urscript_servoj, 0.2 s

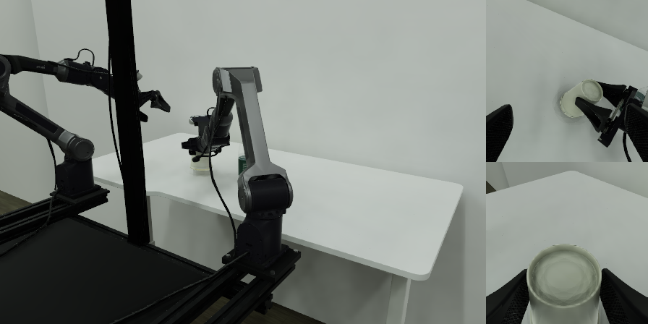R joints 52 129 -75 -2 -23 2, 357 162 92, 54 73 -42, 80 -60 -2, 58. L joints -13 44 -25 1 19 -29, 253 257 216, 80 -18 -57, 7 -91 40, 99. Camera -630 -690 476, 78 54 -32, 57 -82 0
servoj([0.9057, 2.2543, -1.3133, -0.0391, -0.3984, 0.0433]) # right
rq_move(107) # right
servoj([-0.2203, 0.7608, -0.4432, 0.0150, 0.3368, -0.5025]) # left
rq_move(2) # left

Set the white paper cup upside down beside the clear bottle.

servoj([0.9064, 2.2949, -1.3143, -0.0181, -0.4484, 0.0165]) # right
rq_move(113) # right
servoj([-0.2022, 0.8216, -0.4975, 0.0250, 0.4243, -0.3527]) # left
rq_move(0) # left
